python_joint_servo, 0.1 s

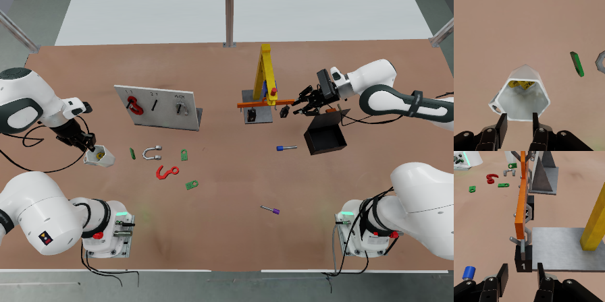R joints -77 79 78 -140 -45 143 -61, 448 -276 142, -7 79 -61, 100 8 -1, 41. L joints -47 -55 61 -161 47 103 -24, 259 591 156, -23 0 -97, -5 -100 1, 35. Camera -53 19 935, 36 1 -93, -1 -100 -1
right.servo_j([-1.343, 1.378, 1.370, -2.439, -0.789, 2.499, -1.067])
right.gripper.move(0.041)
left.servo_j([-0.827, -0.955, 1.068, -2.814, 0.814, 1.797, -0.425])
left.gripper.move(0.035)

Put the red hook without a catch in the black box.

left.servo_j([-0.818, -0.961, 1.061, -2.830, 0.827, 1.804, -0.434])
left.gripper.move(0.036)
